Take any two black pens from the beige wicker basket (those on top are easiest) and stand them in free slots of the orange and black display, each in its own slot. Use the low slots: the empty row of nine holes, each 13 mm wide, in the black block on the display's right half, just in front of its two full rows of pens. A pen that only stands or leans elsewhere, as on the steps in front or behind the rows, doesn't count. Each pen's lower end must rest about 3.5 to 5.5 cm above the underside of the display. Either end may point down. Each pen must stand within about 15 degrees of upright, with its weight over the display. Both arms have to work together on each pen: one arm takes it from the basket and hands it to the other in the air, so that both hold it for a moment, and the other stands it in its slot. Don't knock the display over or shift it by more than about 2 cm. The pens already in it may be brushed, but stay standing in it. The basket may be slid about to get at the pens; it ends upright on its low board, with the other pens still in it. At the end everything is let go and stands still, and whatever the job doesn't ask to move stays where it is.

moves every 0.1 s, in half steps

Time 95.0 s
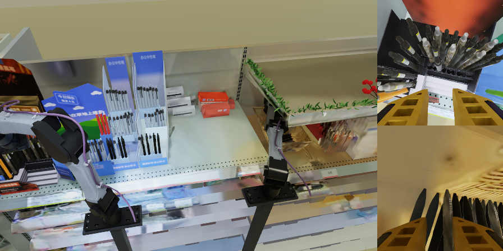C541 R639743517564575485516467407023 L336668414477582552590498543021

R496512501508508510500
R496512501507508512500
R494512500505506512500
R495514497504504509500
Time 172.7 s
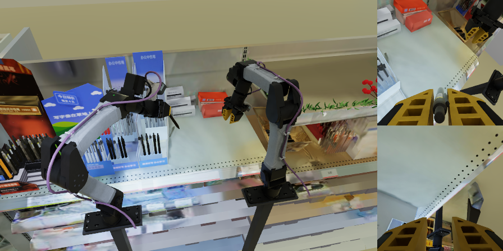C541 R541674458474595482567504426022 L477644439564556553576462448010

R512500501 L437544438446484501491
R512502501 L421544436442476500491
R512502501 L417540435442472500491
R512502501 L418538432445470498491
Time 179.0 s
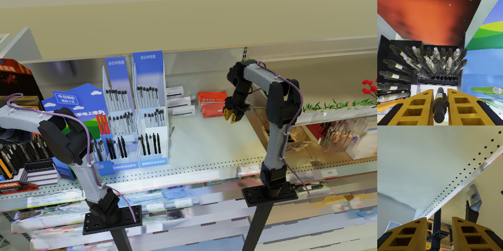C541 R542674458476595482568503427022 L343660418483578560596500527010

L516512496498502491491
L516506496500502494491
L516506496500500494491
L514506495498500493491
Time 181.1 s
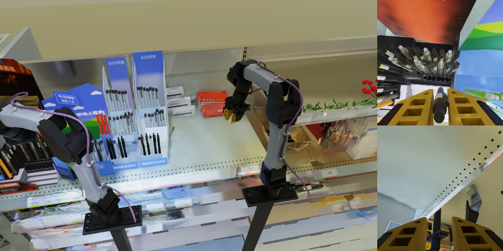C541 R542674458476595482568503427022 L345663421486581557595496530010

L479522524497480505491
L479520519499482506491
L480516515498486508491
L480514515499488510491
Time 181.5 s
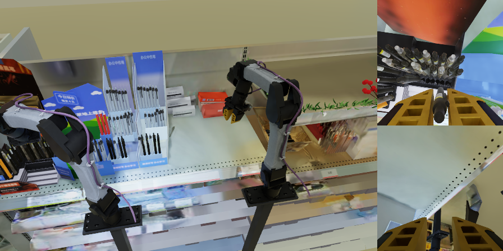C541 R542674458476595482568503427022 L345667423483581556593495535010

L481514516500490508491
L484512513500492508491
L483510510499492510491
L485508509498494508491
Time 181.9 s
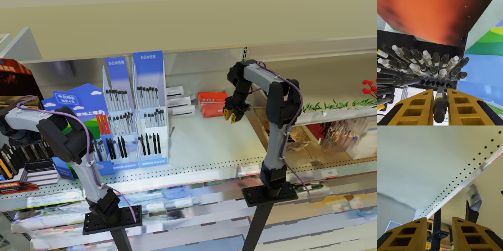C541 R542674458476595482568503427022 L344669424482581555593495537010

L488502507498494508491
L487496509500496508491
L487496509500496508491
L487496509500496508491
L487496509500496508491
L488496507500496508491
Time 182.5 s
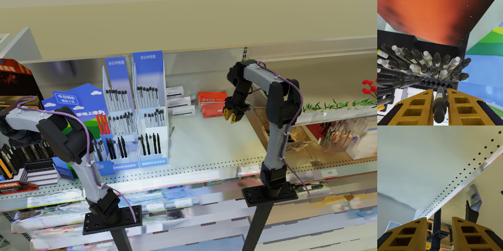C541 R542674458476595482568503427022 L344669424481581555593496537010

L490498506498496508491
L493500502499496506491
L496500501
hold
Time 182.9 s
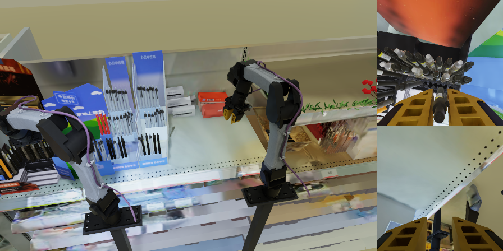C541 R542674458476595482568503427022 L343670425480581555592497538010

hold
hold
hold
hold
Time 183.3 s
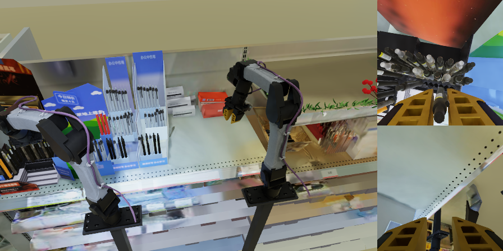C541 R542674458476595482568503427022 L343670425479581555592498539010

L498496500
L498494500
L500494498
L500494498
L500494498
L500494500
L500494498
L500494498
L500494500
L500494498
L502500499
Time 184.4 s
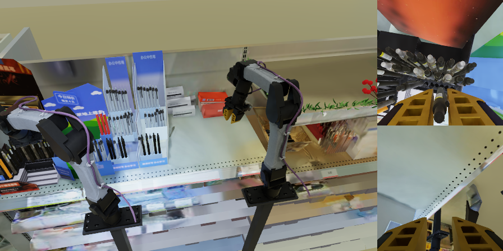C541 R542674458476595482568503427022 L343670425478581554592498539010

L502506499
L502510499
L500508500
L498506501
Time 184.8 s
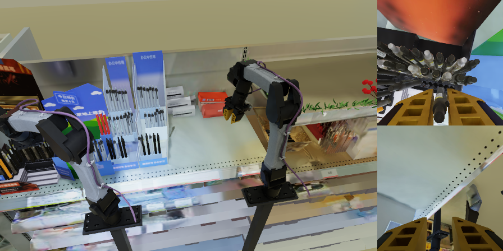C541 R542674458476595482568503427022 L343673424479582554592498539010

L498504501
L498504501
L498506501
L498506501
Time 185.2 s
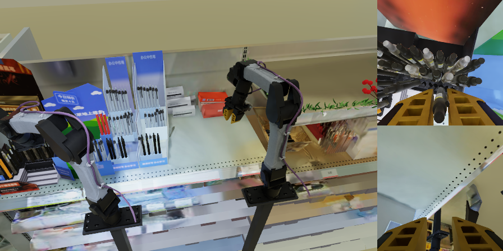C541 R542674458476595482568503427022 L343675425479582554592498539010

L500508500
L500508500
L500508500
L498508500
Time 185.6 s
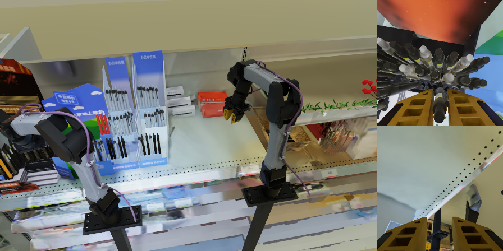C541 R542674458476595482568503427022 L343678425479581554592498539010

L499510498500498502491
L499510498
L499510498
L499510498500496502491
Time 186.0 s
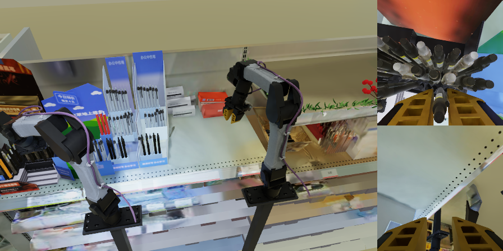C541 R542674458476595482568503427022 L343680425478581554592498540010

L499510498
L499510498
L499510498500496500491
L499510498
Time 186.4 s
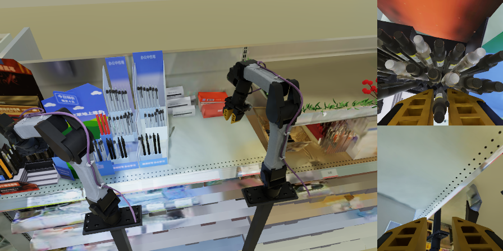C541 R542674458476595482568503427022 L343682425477581554591498541010

L499510498500496500491
L499512498
L500500500500500500491
hold
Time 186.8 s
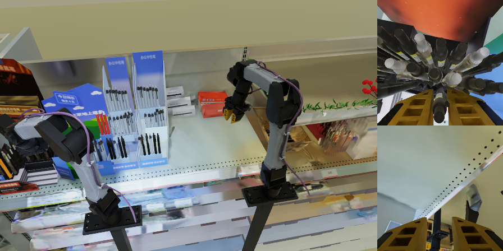C541 R542674458476595482568503427022 L343682425477581554591498542010

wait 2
L500500500500500500514
L500500500500500500512
L500500500500500500510
hold
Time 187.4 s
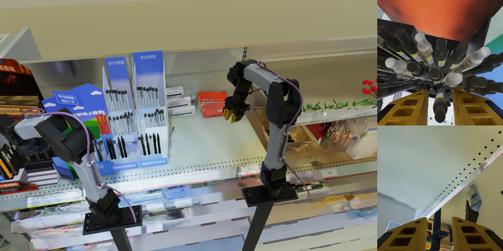C541 R542674458476595482568503427022 L343683425477581554591498542021

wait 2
L503494497
L504488491
L508474484
L513460474
L522442464
L522420454
L523410452
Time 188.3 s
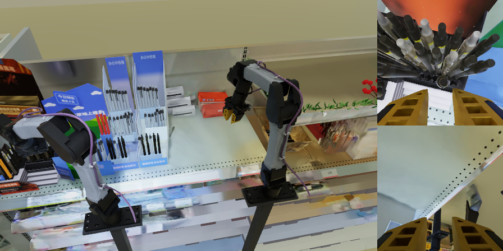C541 R542674458476595482568503427022 L344678420476582552590498544021

L524410456503504503500
L526436472502506500500
L523460483502506499500
L519474490503506497500
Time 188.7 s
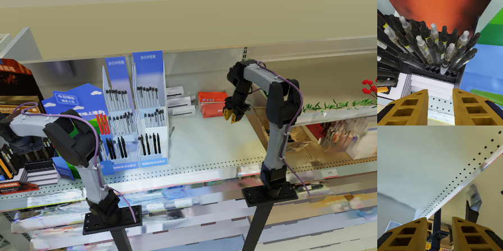C541 R542674458476595482568503427022 L346672417475582552590499544021

L514476493502506499500
L512474495
L510472494
L507472496
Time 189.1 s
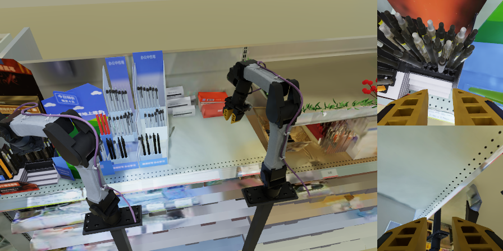C541 R542674458476595482568503427022 L347672416477582552590498543021

L507472496
L505472495
L505472495504504501500
L505472495
L505472495
L505472495506504501500
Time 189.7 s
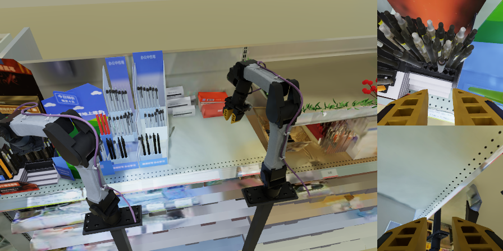C541 R542674458476595482568503427022 L347672416477582552590498543021

L505472495506504501500
L505476497
L507478498
L507480498
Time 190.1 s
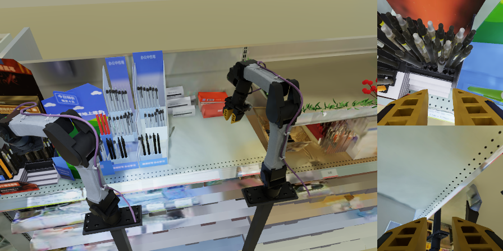C541 R542674458476595482568503427022 L347671416478582553591497542021

L505478497
L505480497
L505478497
L505478497
L505478497
L505478497
L504478499
L504480499
L504486499
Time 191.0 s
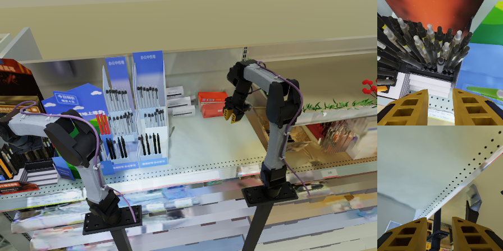C541 R542674458476595482568503427022 L347669416477581554591497542021

L502492499
L502494499
L502494499
L502494499
L502494499
L502494499
L500494498
L500494498
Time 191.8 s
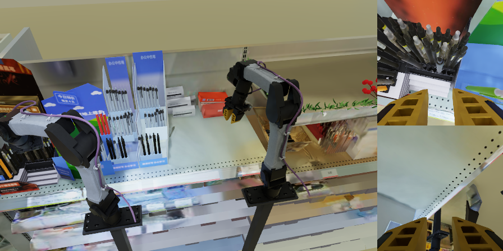C541 R542674458476595482568503427022 L347669416478581554591497542021

L500496500
hold
hold
hold
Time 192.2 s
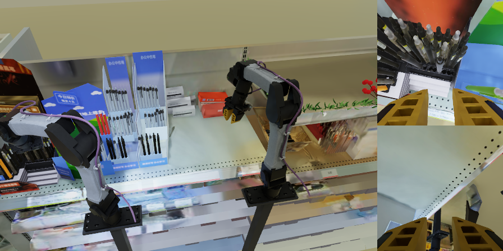C541 R542674458476595482568503427022 L347669416478581554591497542021

hold
hold
hold
hold
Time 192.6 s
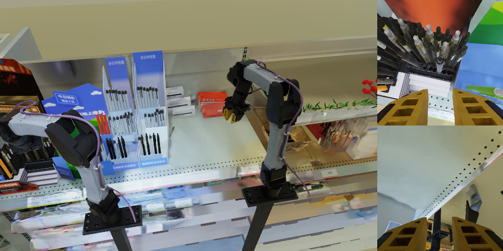C541 R542674458476595482568503427022 L347669416478581554591497542021

done
